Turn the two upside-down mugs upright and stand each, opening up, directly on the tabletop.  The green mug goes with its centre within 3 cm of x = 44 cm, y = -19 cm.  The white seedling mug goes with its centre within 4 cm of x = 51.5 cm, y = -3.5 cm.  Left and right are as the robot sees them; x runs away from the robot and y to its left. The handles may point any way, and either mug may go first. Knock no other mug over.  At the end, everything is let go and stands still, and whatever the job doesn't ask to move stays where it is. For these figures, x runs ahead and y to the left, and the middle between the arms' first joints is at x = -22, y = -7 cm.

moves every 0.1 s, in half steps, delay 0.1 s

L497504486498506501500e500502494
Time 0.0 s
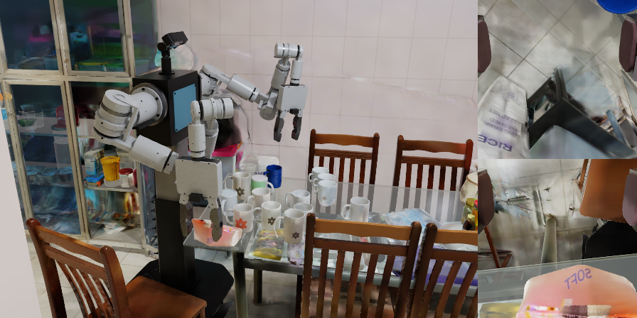C520 R466693585501600498408502538101e462647634 L561668788490599503413493451102e545624822

R499504503 L488518445494522502500e499508479
R499504503 L473536393490540501500e497514461
L452550350486558503500e494522443
L424560317482574504500e490526425
L393564300478582503500e485528417
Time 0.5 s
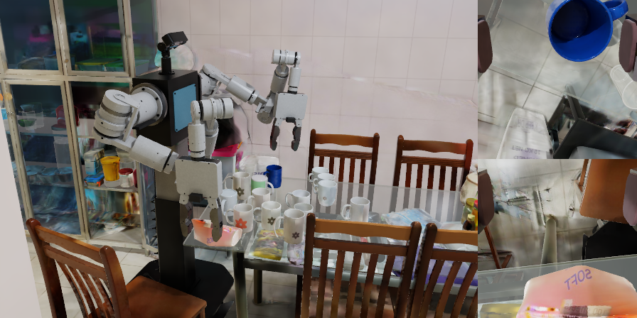C520 R466693585501600498408502538101e462647634 L552677757489599497401489493102e544628811

L364564295474586504500e478530415
L339560303472588505500e473528412
L325550324472584505500e469524415
L323538350474576504500e468520422
L340524383475564502500e470516434
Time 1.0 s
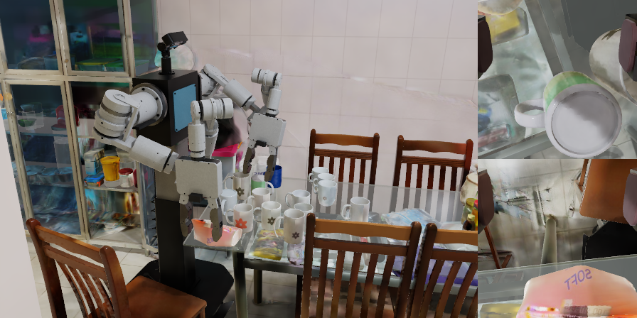C520 R466693585501600498408502538101e462647634 L511692708478596485426494567102e538634792

L373514418480550503500e475512451
L421508455488530502500e484508472
L470502485496510501500e494504489
L493498498
hold
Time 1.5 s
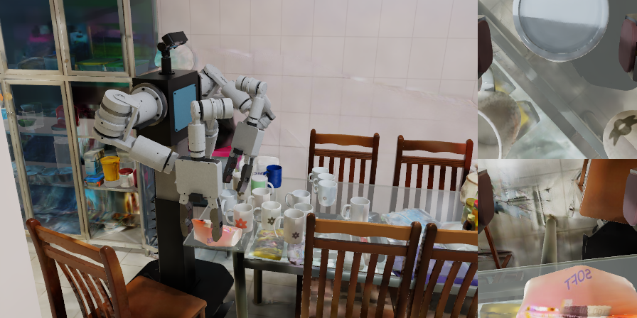C520 R466693585501600498408502538101e462647634 L493694696472594481444500583102e533637783

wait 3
L495514497e492512496
L482540496501502497500e477534487
L477544495503504495500e473536482
L482522498e484518489
L494504500
